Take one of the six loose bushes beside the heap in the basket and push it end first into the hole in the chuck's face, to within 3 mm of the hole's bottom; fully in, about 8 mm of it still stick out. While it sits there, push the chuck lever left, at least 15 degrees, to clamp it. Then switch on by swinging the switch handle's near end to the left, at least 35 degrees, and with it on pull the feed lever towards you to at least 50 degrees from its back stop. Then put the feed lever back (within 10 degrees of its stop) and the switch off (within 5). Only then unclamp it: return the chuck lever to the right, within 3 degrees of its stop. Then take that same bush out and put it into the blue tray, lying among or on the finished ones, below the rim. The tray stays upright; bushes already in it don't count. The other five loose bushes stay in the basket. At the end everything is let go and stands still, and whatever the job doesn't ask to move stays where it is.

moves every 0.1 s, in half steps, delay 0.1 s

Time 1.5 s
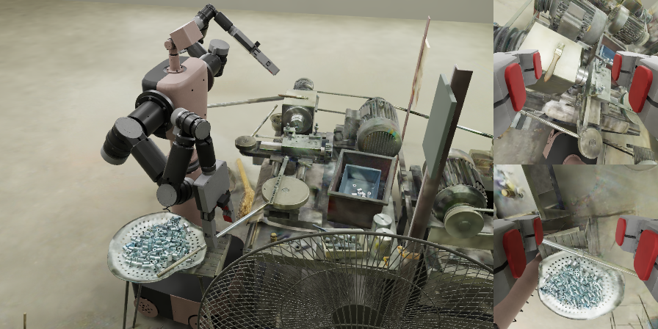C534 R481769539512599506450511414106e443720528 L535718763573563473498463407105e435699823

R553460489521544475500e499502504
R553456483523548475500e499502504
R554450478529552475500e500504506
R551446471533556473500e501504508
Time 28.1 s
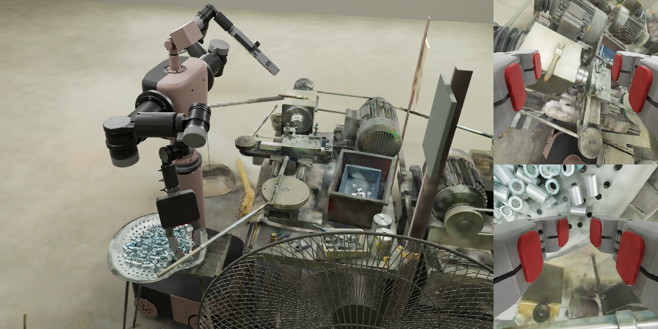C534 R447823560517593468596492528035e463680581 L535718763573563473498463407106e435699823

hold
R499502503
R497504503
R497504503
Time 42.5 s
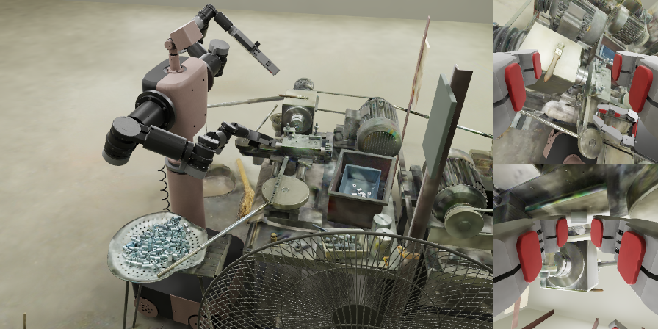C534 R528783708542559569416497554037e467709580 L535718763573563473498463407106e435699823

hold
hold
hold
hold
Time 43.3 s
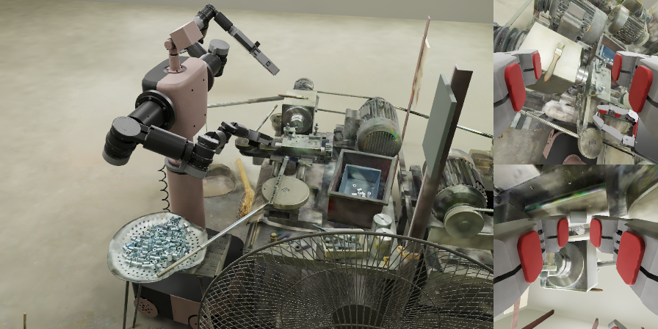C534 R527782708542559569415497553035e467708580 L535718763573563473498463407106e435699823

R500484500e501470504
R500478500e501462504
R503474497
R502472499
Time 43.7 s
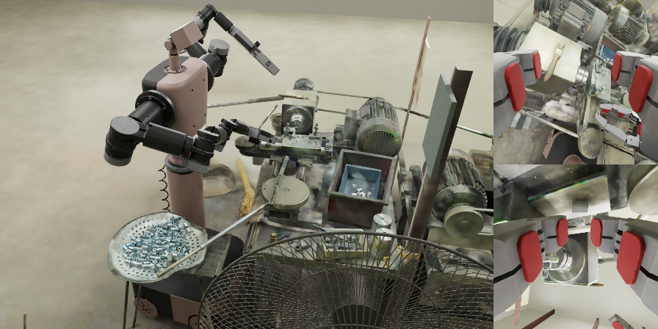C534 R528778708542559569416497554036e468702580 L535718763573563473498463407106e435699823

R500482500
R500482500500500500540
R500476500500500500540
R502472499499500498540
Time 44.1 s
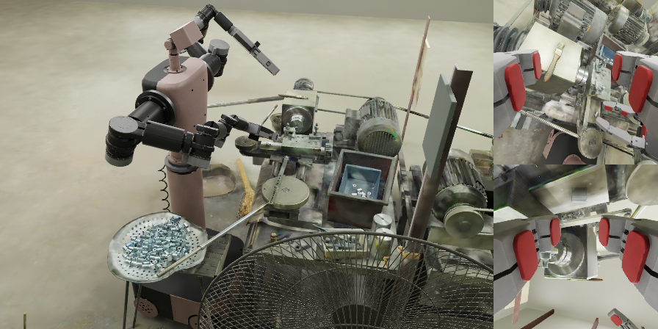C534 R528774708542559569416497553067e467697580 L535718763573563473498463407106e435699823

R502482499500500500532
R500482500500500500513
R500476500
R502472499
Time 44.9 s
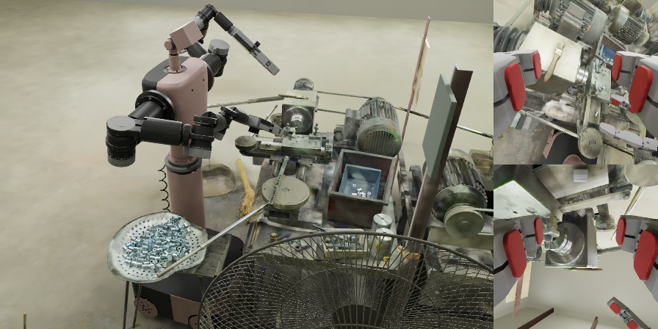C534 R528766708542559569415497553106e466689581 L535718763573563473498463407106e435699823

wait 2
R501498497499498496500e498494501
R504492492493488488500e498488494
R505484483487476475500e496482484
R504480475481468464500e494472477
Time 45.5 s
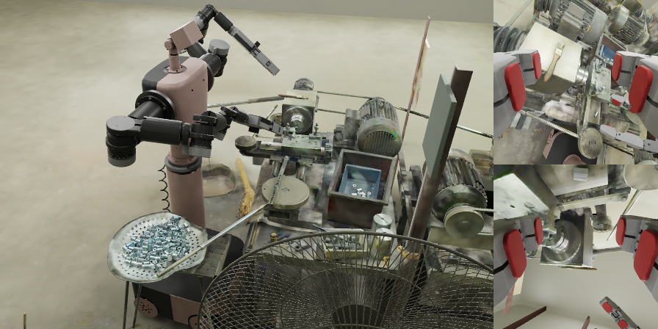C534 R527764708541558570412505547106e466687579 L535718763573563473498463407106e435699823

R500482464475458454500e492464471
R492488450468450448500e487458464
R487500430460446444500e482452462
R480512411454440444500e477448460
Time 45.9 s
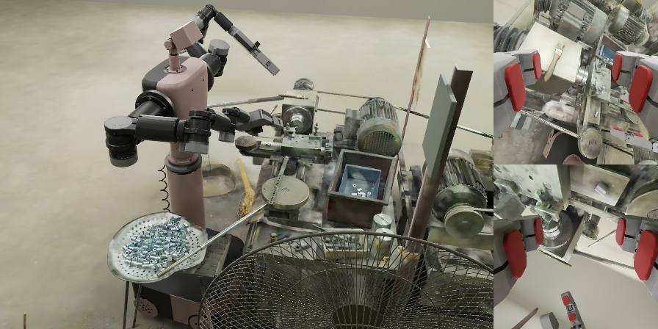C534 R525761699537559572411544510106e463679573 L535718763573563473498463407106e435699823

R475524390449438448500e470444460
R474534369449440453500e466444459
R473540350446440458500e462446459
R471540338445442465500e459450464
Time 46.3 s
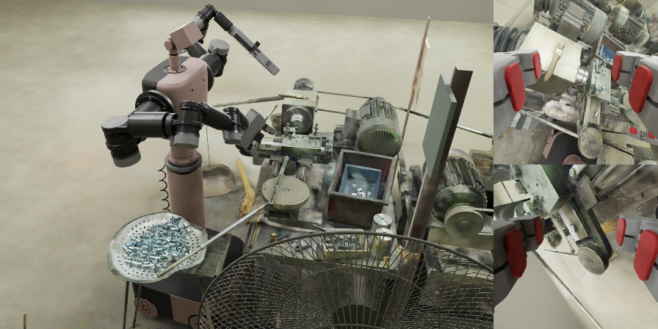C534 R518767674529573562443565450106e457668564 L535718763573563473498463407106e435699823

R474536329447446470500e457454464
R478530334451454477500e459460468
R480522346456462484500e463466473
R480514369464470490500e467474480
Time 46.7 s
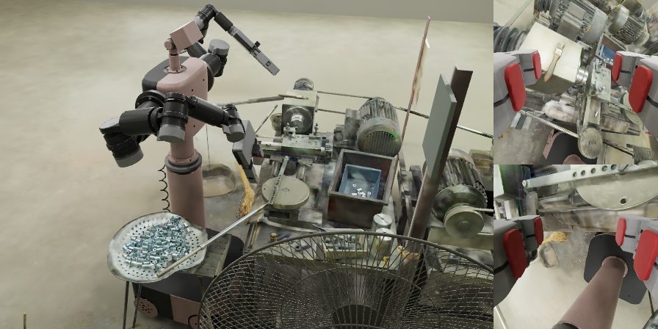C534 R511775639524588541483545412106e449658557 L535718763573563473498463407106e435699823

R488508402475478494500e475480484
R493502445486488497500e486490492
R499500479e492496495
hold
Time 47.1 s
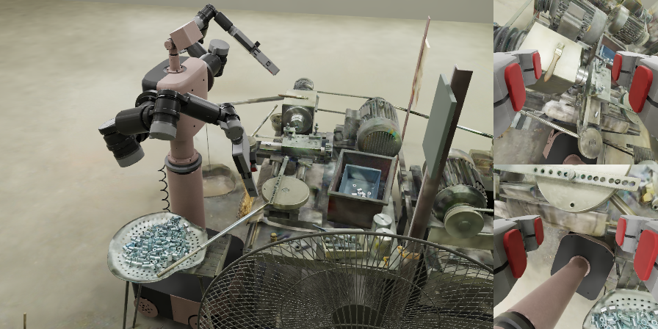C534 R508777621523593529498530405106e444655554 L535718763573563473498463407106e435699823

hold
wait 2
R493506488495492498500e499500498
R480522456481470494500e496498495
R469536420467448491500e495498493
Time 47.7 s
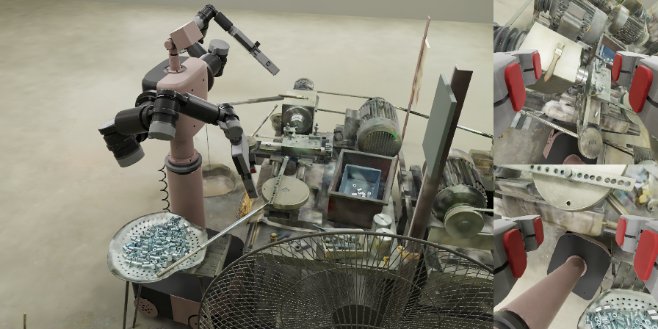C534 R507779618523594527505526404106e444654554 L535718763573563473498463407106e435699823

R466540395458434490500e492498490
R470534389456432490500e492498490
R478524406463442492500e492498490
R489514440477462496500e494498494
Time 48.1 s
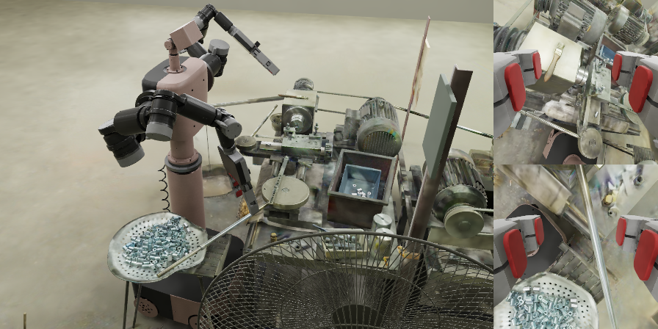C534 R501786596522597508551495414106e442654552 L535718763573563473498463407106e435699823

R497504480494488500500e499500498
hold
hold
hold
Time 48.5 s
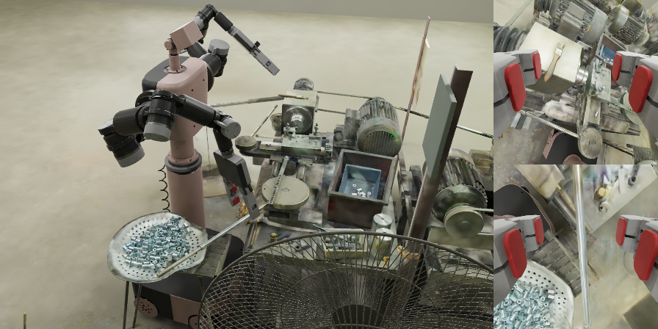C534 R500787591522597504560489421106e442654551 L535718763573563473498463407106e435699823

hold
R503512497498500501478
R506522494497500499478
R503518497
R501518496500500500481
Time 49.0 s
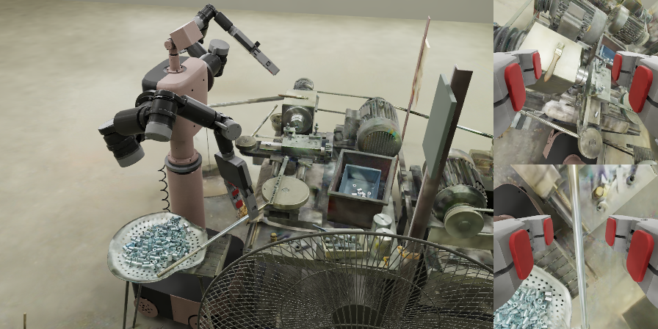C534 R501790590523597503560488421081e443655552 L535718763573563473498463407106e435699823

R504524494500500500477
R502520495
R501518497501500502490
R500522500501500502487
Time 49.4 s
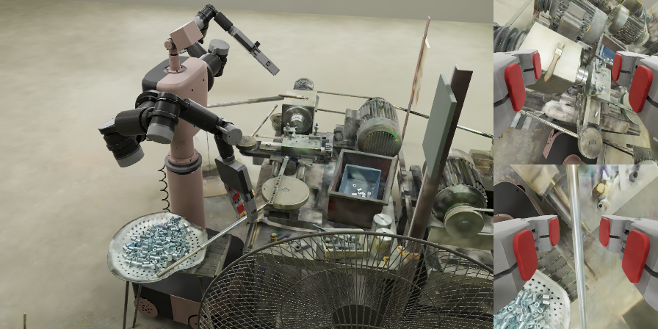C534 R501794589523597503560488421055e445657552 L535718763573563473498463407106e435699823

R500516500
R498516501500500500491
R500518500500500500490
R500518500
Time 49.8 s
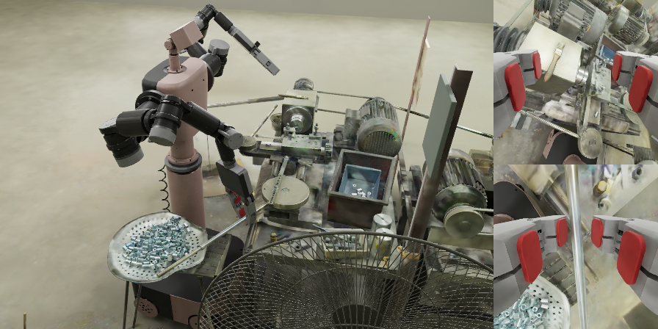C534 R502798589522597503560489421038e447659552 L535718763573563473498463407106e435699823

R504510494499498498490
R507502491497496499493
R509500490498496501500
R510500492500496500500
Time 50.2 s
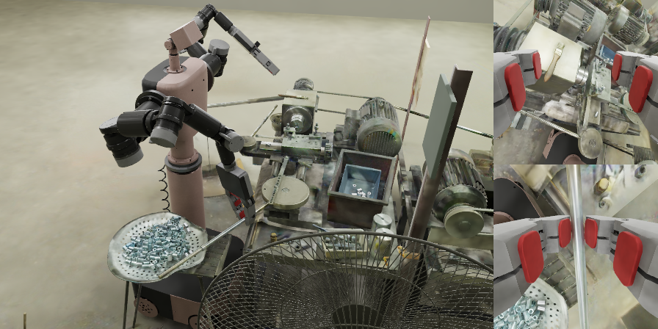C534 R502800588522597502562488422026e448660552 L535718763573563473498463407106e435699823

R508500493500496500500
R508500493
R509500495498498501500
R505500496498496501500
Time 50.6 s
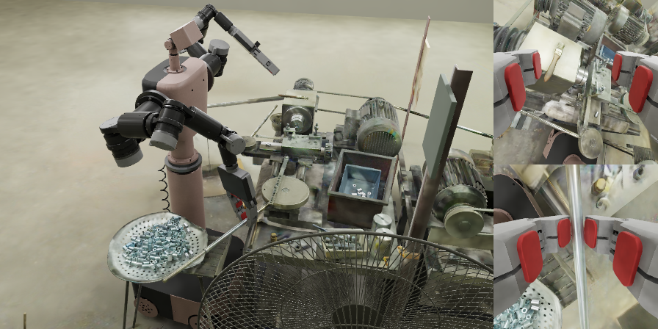C534 R504800586522598502564487424026e448662550 L535718763573563473498463407106e435699823

hold
R504500499
R505500496499498498500
R505500496
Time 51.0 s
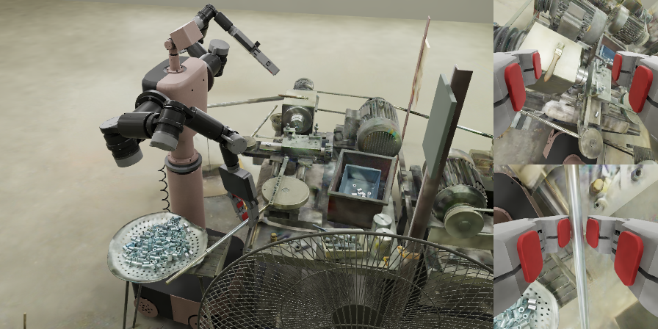C534 R505800585522598502565487425025e448662550 L535718763573563473498463407106e435699823

R503500497
R503500497498498501500
R505500496
R505500496
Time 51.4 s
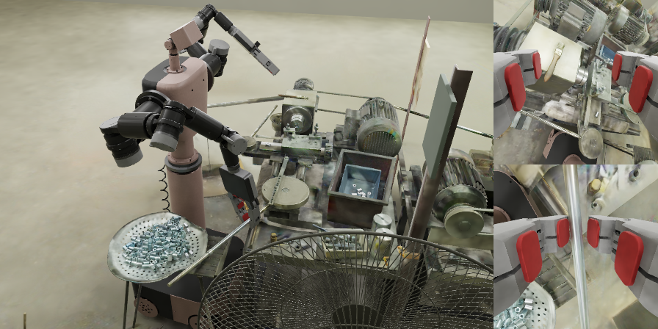C534 R505800584522598502566486426026e448662550 L535718763573563473498463407106e435699823

R500500500500500500540
R497500503500500500540
R497500503502502499540
R497500503502502499540
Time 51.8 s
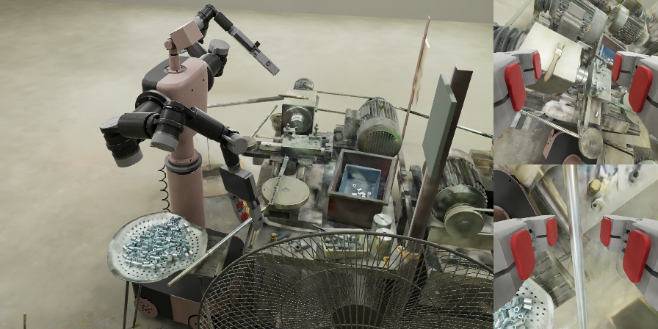C534 R506800585522597502566486427073e449662550 L535718763573563473498463407106e435699823

R496500501500502500522
R497500503500502500505
R497500503
hold
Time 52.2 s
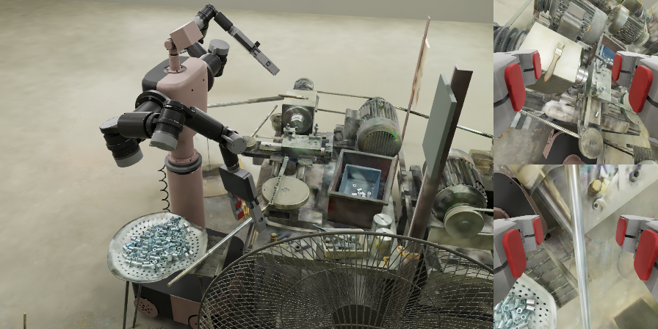C534 R505800585523597502565486425106e448662550 L535718763573563473498463407106e435699823

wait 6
Le500498500
L498500501503500501500e497488497
L496498499503500503500e492476495
L494496500505500507500e490464491
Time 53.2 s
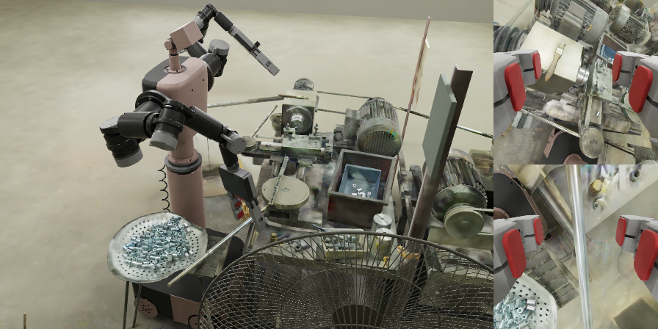C534 R505800585523597502565486425106e448662550 L534718763573563474498463407106e434697822

L492494501509502507500e489450487
L493496498512502509500e489442483
L494494496512502510500e492432477
L495494493513504512500e497424474
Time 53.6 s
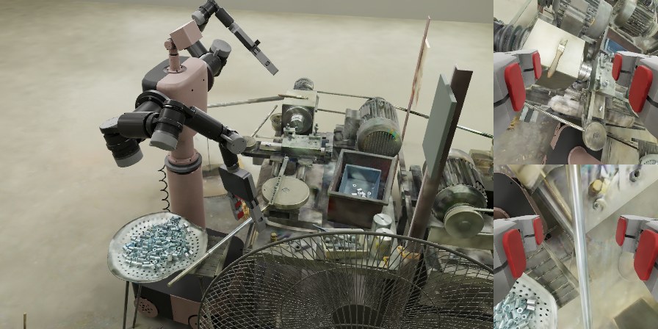C534 R505800585523597502565486425106e448662550 L533717762569569477499469405106e432687819

L498492490515504512500e501418468
L503494484517506513500e511410460
L506498476520508514500e522406454
L510502469521510516500e532404448
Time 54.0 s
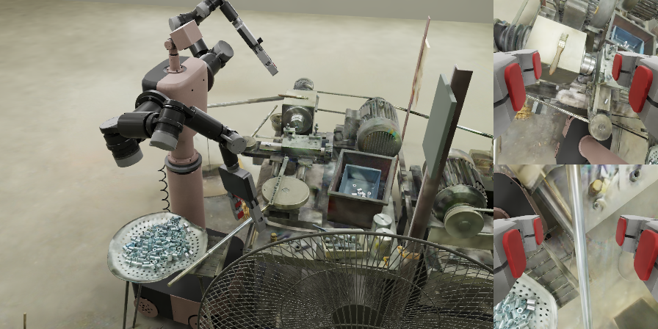C534 R505800585523597502565486425106e448662550 L533715759561577483497480402106e434669812

L514506463521512518500e543406442
L516512456521514518500e553412434
L517522447521516518500e562420431
L519532440520518520500e573430426
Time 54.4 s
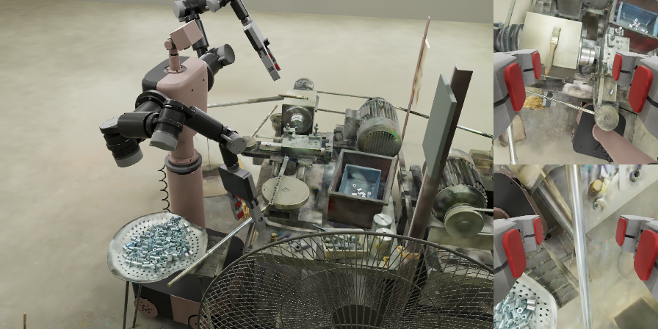C534 R505800585523597502565486425106e448662550 L536717751550586490489495401106e443650799

L518542434520520520500e582438421
L513554429518522521500e586452420
L507562427516524522500e588466419
L502568425515524522500e589476418
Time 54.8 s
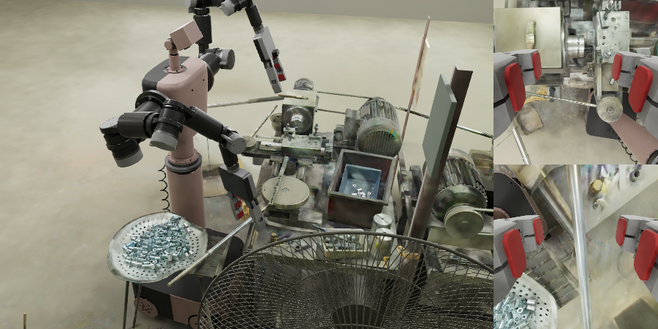C534 R505800585523597502565486425106e448662550 L540726736536593495473506404106e460638783

L496574425513522523500e590490420
L489580428511522524500e588500425
L481580430508522523500e579510431
L475578437506520521500e570516436
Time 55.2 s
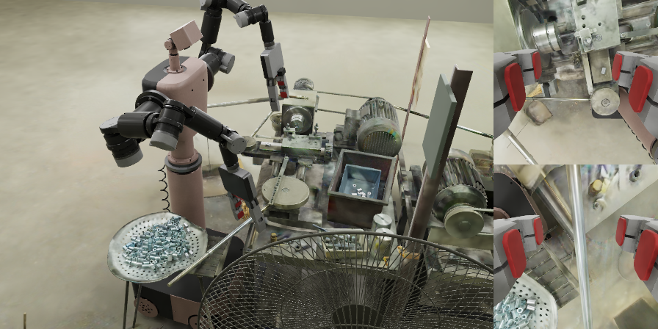C534 R505800585523597502565486425106e448662550 L539741720519598499456508411106e478636767

L471572443505518519500e562520441
L471566449504516518500e554524449
L471558455502514516500e546524456
L472548465501512515500e534520466
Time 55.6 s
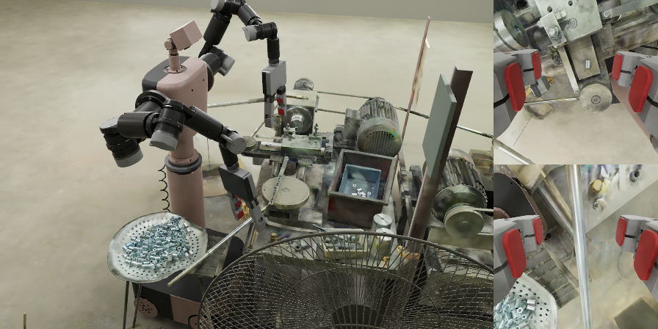C534 R505800585523597502565486425106e448662550 L533755708506600500444503417106e490640755

L480534475502508510500e525516476
L488520485499504504500e514510486
L494508494e505504496
L497502499
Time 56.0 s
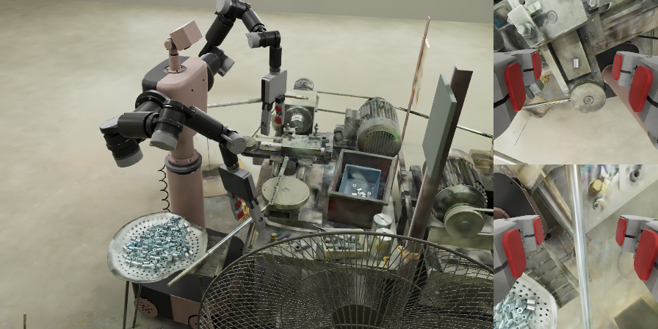C534 R505800585523597502565486425106e448662550 L530761704500600500440500420106e495643751

hold
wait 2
L497508499501498502480
L498512501501496502480
L499512503501494502479
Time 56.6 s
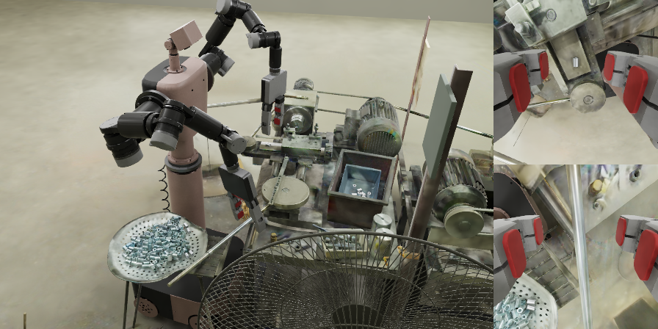C534 R505800585523597502565486425106e448662550 L530762703500600500440500420086e495643751

L500512500501494502481
L501516502501496502488
L499518503500498500489
L499516503500500500495
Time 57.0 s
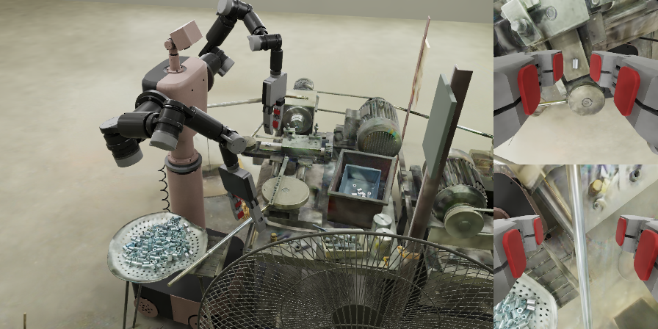C534 R505800585523597502565486425106e448662550 L530765703499600500443499418049e497644750

L499516503500500500487
L499516503500500500490
L499516503502500499490
L500520500
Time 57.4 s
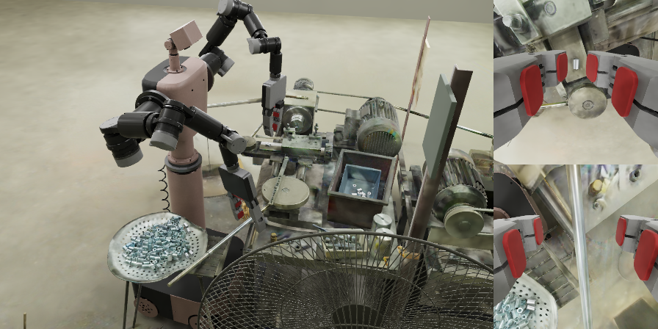C534 R505800585523597502565486425106e448662550 L530768704499600500443499418032e497644750

L500524500
L498520501
L499518503
L500518500
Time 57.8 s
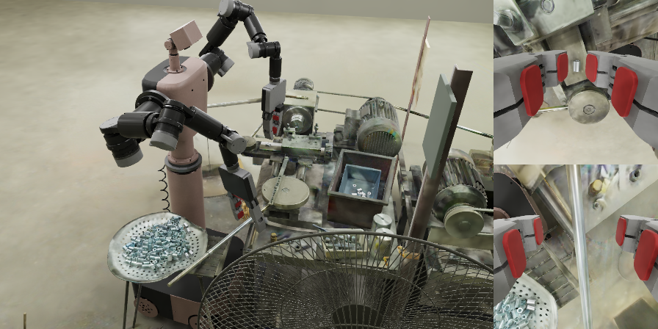C534 R505800585523597502565486425106e448662550 L530773704499600500443500418031e498645748

L498516501
L498514501
L500512500
L501512502
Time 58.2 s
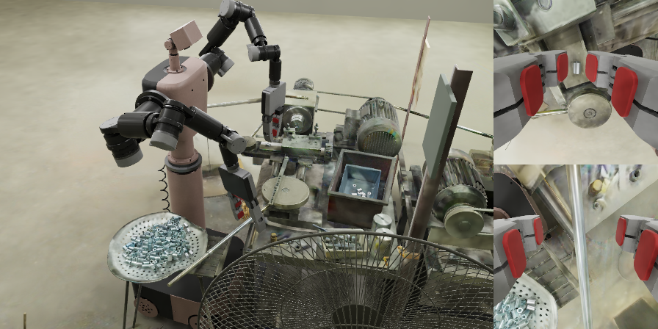C534 R505800585523597502565486425106e448662550 L530776704499600500443500417031e499646748

L501512502
L500510500
L500510500
L498508501
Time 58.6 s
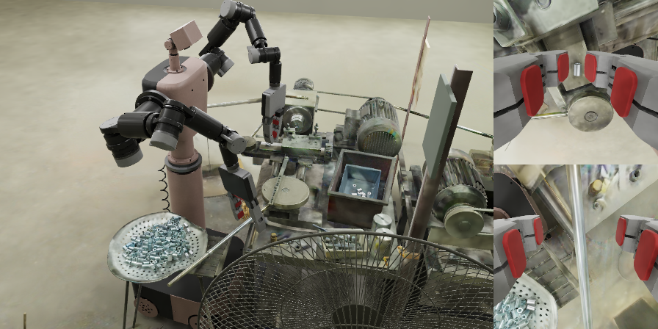C534 R505800585523597502565486425106e448662550 L530778704499600500443500417029e499646747

L498506501
L500506500
L500506500
L500506500
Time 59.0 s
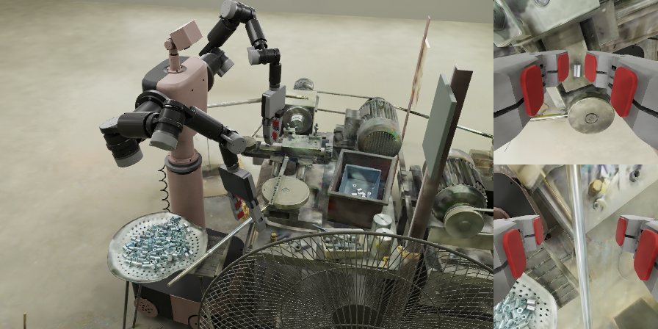C534 R505800585523597502565486425106e448662550 L530779704499600500443500417028e500647747

L500506500
L500506500
L500504500
L498502501
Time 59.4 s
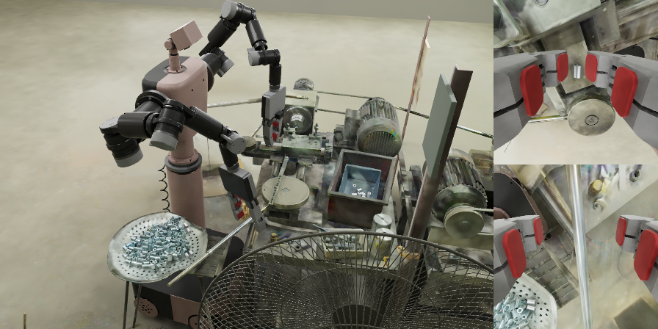C534 R505800585523597502565486425106e448662550 L530781704499600501443500417029e500647746

L498504501
L499506498
L500504500
L500504500
